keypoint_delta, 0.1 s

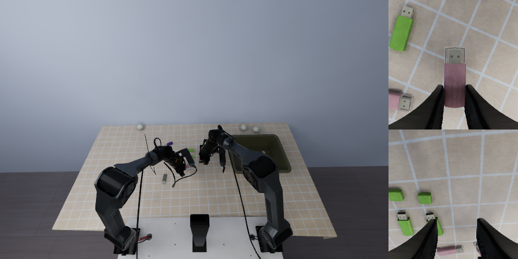R 33 802 437, -31 95 0, -3 -1 -100, 41. L -68 816 387, 32 94 14, 42 -1 -91, 19. Camera 866, -1 78 62, 100 1 0

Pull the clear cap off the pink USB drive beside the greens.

R501498503499500504499500495 L508500530502496500526496469
